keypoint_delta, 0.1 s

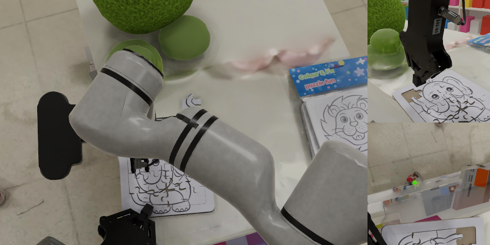R -63 803 305, -1 98 21, -9 -21 97, 0. L -53 826 212, 44 45 78, 87 0 -49, 0. Camera 839, 0 92 39, 100 0 0

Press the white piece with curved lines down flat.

R500500499498500503498499503 L500500500500500500500500500
